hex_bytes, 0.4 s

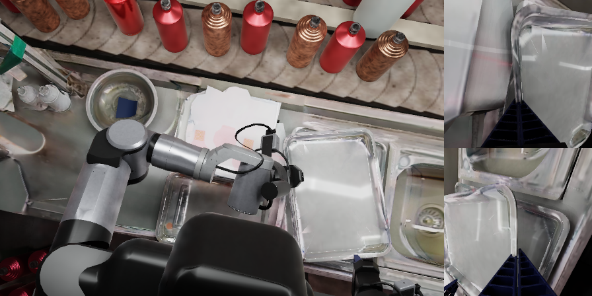R 353 1008 -86, 19 79 58, 10 57 -81, 4. L 181 1003 124, 44 88 18, 89 -45 3, 3. Camera 1076, 0 98 20, 100 0 0

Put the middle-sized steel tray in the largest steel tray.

6A28D585C7638CC997FFF8657E193C807716972FFF
